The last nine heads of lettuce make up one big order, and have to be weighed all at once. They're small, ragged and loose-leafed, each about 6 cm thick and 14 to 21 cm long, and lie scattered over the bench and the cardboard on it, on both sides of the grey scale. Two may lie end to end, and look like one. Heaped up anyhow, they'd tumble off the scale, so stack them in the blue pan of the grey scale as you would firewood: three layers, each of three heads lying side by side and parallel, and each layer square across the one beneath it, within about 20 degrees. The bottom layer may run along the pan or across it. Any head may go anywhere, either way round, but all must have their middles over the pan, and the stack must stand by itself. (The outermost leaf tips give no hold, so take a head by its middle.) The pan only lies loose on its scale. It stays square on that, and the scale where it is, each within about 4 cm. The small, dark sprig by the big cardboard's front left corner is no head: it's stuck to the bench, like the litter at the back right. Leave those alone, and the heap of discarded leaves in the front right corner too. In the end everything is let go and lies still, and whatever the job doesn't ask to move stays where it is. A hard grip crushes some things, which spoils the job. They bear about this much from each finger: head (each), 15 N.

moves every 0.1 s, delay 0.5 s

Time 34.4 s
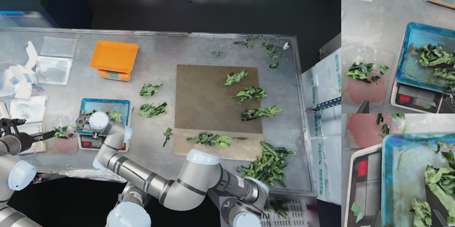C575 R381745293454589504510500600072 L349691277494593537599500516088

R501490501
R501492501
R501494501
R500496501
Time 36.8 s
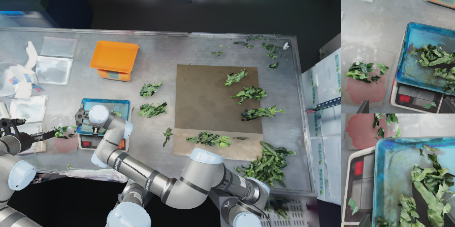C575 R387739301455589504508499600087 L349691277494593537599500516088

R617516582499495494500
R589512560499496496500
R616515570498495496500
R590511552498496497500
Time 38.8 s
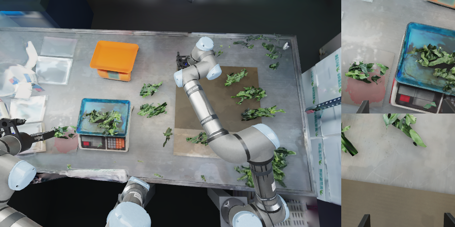C575 R515755374466594490489506599087 L349691277494593537599500516088

R628505487499497508500
R646505477499497509500
R620503479500497508500
R631503471500498509500
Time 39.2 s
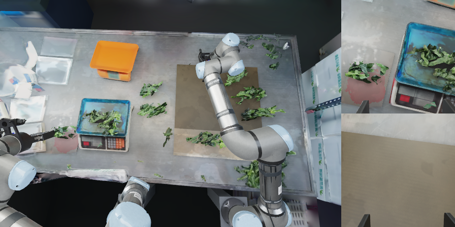C575 R542756377463592487486508599087 L349691277494593537599500516088

R633502464501498510500
R604501470501499508500
R607501464502499509500
R603500460503499509500
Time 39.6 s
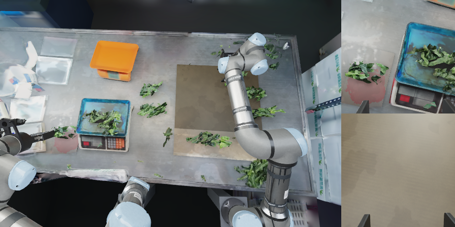C575 R572757375459590485483508598087 L349691277494593537599500516088

R602500457504500510500
R594499458504500509500
R579499463503500508500
R558499471503500506500
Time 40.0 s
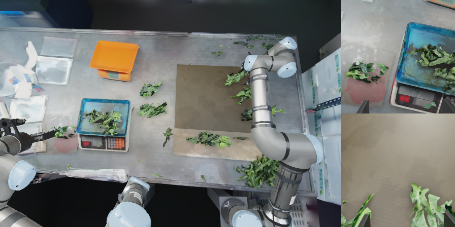C575 R605758369452586485480506598087 L349691277494593537599500516088

R537499481502500504500
R521500489
R510500494
R505500497
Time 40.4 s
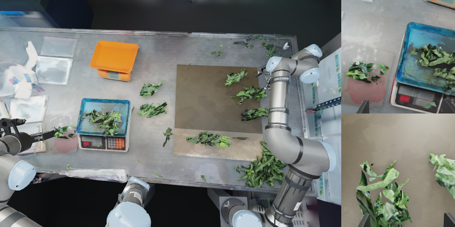C575 R629758360445582487480502598087 L349691277494593537599500516088

R502500498
hold
hold
hold
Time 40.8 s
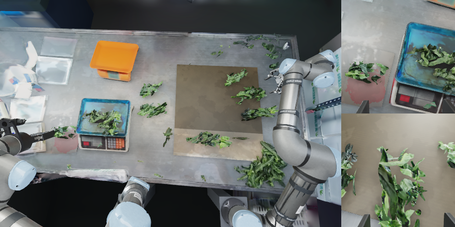C575 R637758356443581488480500598087 L349691277494593537599500516088

hold
hold
R500498501
R500498501
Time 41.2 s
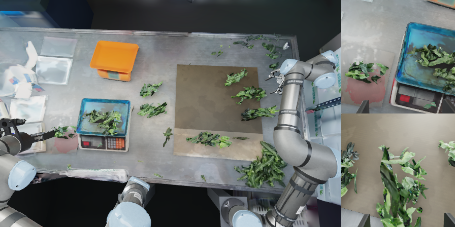C575 R638758355442581488480500598087 L349691277494593537599500516088

R500498501
R500498501
hold
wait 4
R496506500
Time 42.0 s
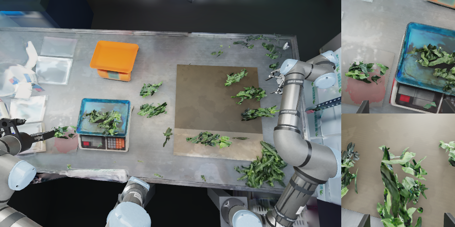C575 R638758355442581488480500598087 L349691277494593537599500516088

R486518500
R473535499
R459550496500499500500
R449560491
R447561486500498500500
R455551485
R468535488
R480521492
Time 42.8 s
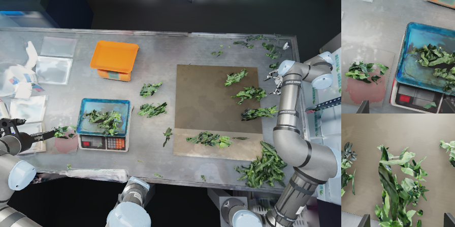C575 R634763355442581488480500598087 L349691277494593537599500516088

R489511495
R495506497
R497503498
R499502499
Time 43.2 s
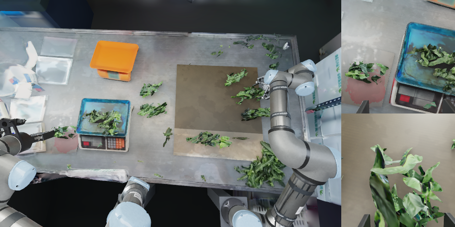C575 R623776352442581487478500598087 L349691277494593537599500516088

hold
hold
hold
hold
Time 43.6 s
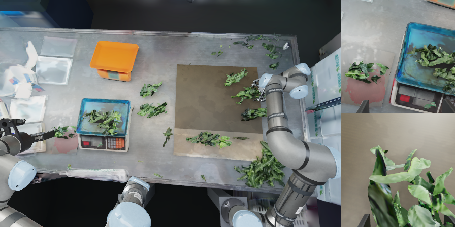C575 R621779351443581487478500598087 L349691277494593537599500516088

R501500501500500500466
R501501501500500500466
R501502500500500500466
R500504500
R500505499499500500475
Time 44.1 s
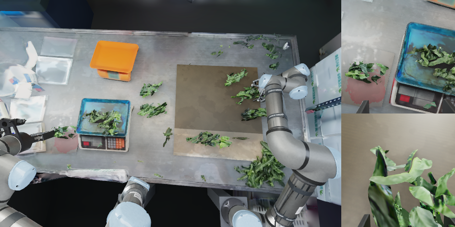C575 R620779351442581487478500598087 L349691277494593537599500516088

R500506499499500500490
R500505499
R500504499
R500504499
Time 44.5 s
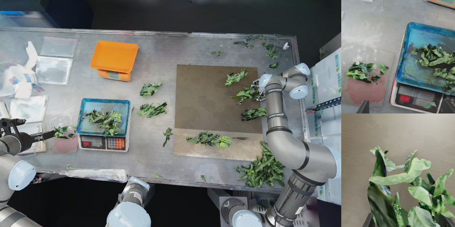C575 R620779351443581487478500598070 L349691277494593537599500516088

R500504499
R500503499
R500503499
R500501500
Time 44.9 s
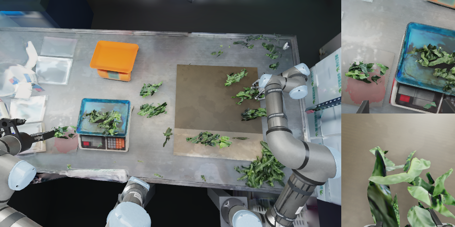C575 R620779351442581487478500598053 L349691277494593537599500516088

hold
hold
R489484503
R459446507
R421398508
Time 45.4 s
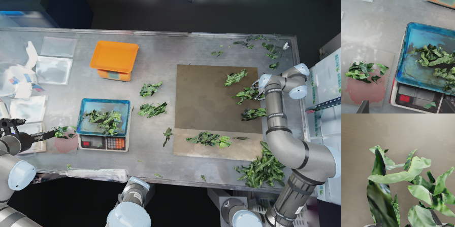C575 R620780351443581487478501598053 L349691277494593537599500516088

R426402507
R402374500
R425403497
R415393489
R437420490
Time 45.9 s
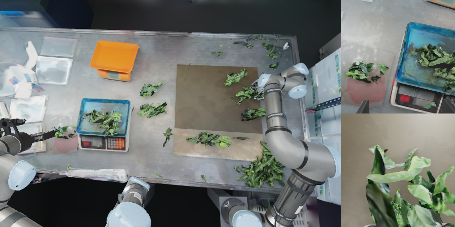C575 R615774351443581486478501598053 L349691277494593537599500516088

R443428487
R462451490
R476467493
R486480496
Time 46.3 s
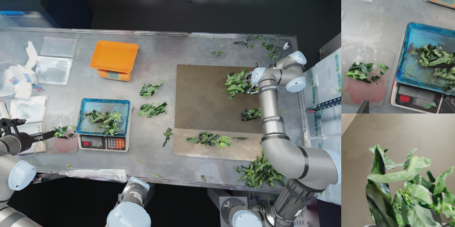C575 R595748351443581486478501598053 L349691277494593537599500516088

R493489498
R496493499
R498495499
R499496499
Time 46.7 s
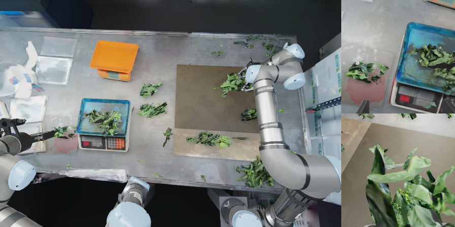C575 R583734348443581486478501598053 L349691277494593537599500516088

R500497500
hold
hold
hold
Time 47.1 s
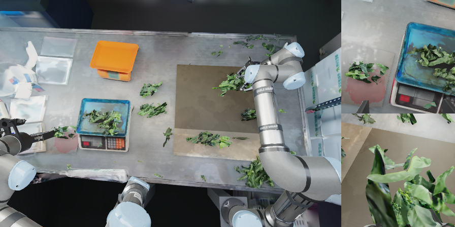C575 R581731348443581486478501598053 L349691277494593537599500516088

hold
R497501503
R486503509500500499500
R470505518500501497500
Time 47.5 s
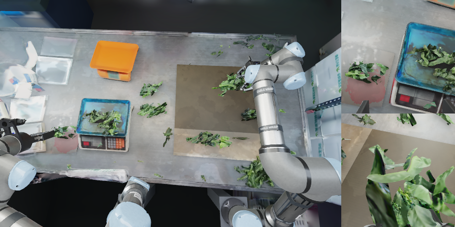C575 R580730347443581486478501598053 L349691277494593537599500516088

R448508530499501495500
R424511541499502493500
R399513549499503492500
R374515554500505492500
R396513542500504493500
R378513541501505494500
R358514537501506494500
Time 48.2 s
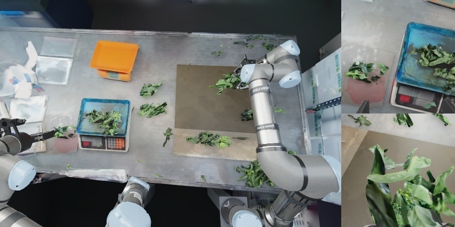C575 R574730351444582487478501598053 L349691277494593537599500516088

R383511528501505495500
R358512525502506496500
R394510516501505497500
R366510512502507498500
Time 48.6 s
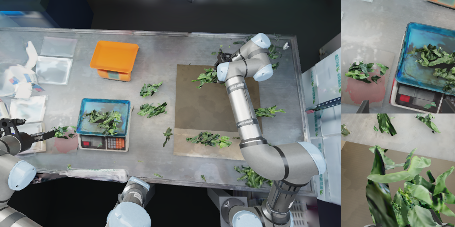C575 R545733363450586489482502598053 L349691277494593537599500516088

R397508507502505499500
R366509501502507500500
R396508498502505500500
R365508490502507501500
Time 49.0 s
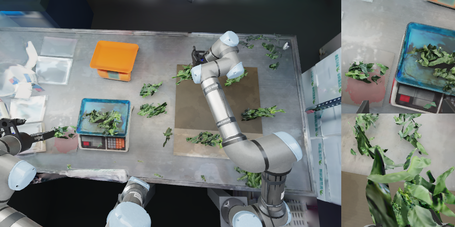C575 R518735368452588492486502599053 L349691277494593537599500516088

R395507490501505501500
R366507480501507502500
R397506482501505502500
R371506470501507503500
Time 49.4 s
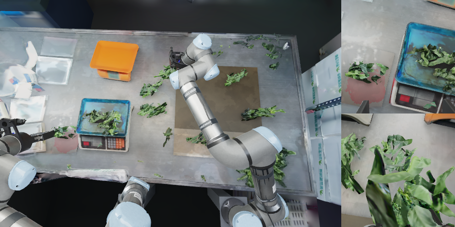C575 R485737369453588496491500600053 L349691277494593537599500516088

R401505475501505503500
R379505463500506504500
R364505451500507506500
R389505458500506505500
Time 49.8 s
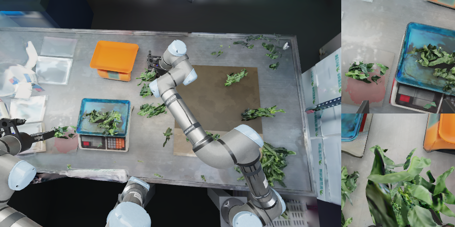C575 R457738365452588500496498600053 L349691277494593537599500516088

R382504448499506506500
R386504444499506507500
R390503441498506507500
R403503444498505506500
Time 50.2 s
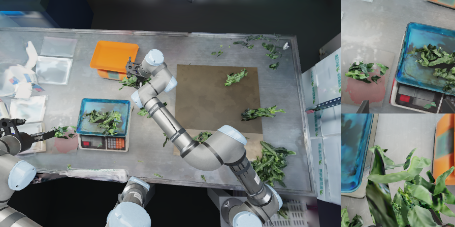C575 R430738357449586503501498600053 L349691277494593537599500516088

R426503455499504505500
R452503470499502503500
R472503482
R485503491
